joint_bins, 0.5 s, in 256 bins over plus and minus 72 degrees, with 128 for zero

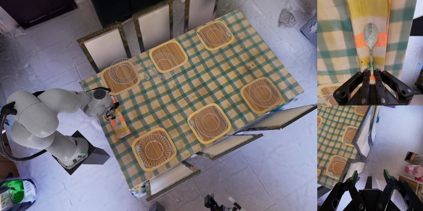R joints -2 -62 -8 -159 -3 125 -7, 354 -440 401, 48 1 -88, 2 -100 -1, 88. L joints 9 3 -7 -165 4 167 112, 350 392 27, -1 0 -100, -92 38 0, 12. Camera 282 -116 1412, 22 19 -96, 67 -75 0

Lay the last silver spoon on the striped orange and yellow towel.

128 128 128 128 128 128 128 255 128 128 128 128 128 128 128 76
